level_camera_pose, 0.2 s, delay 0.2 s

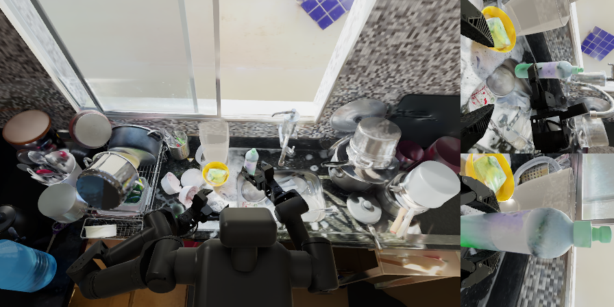R 112 1157 651, -45 35 82, 88 1 48, 57. L -13 1106 457, 60 45 66, 74 0 -68, 94. Camera 1413, 2 85 53, 100 -2 0
R528789413455535582588501548057 L497776364560545566574500432094

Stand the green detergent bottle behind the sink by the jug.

R532791425462534586592500540016 L492784363557557559571502430094
